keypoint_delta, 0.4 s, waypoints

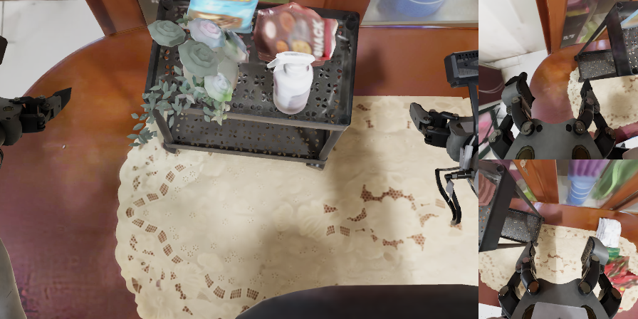R 286 815 256, -12 69 71, 99 3 14, 93. L -282 802 278, 23 66 71, 97 -7 -25, 93. Camera 1094, 0 98 21, 100 0 0

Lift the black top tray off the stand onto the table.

R463432557550554421439559405 L541452557463537455572549422
